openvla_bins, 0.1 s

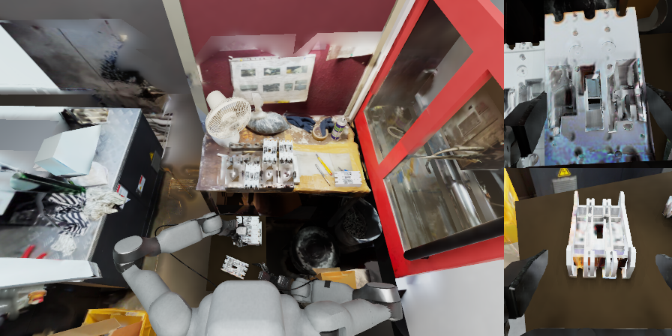R -15 557 1290, -80 -3 60, 37 -81 45, 92. L -27 382 1339, 52 42 74, -1 87 -49, 74. Camera 1229, -2 -49 -87

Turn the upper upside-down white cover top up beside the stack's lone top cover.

128 128 128 128 128 128 236 128 129 131 128 128 128 86
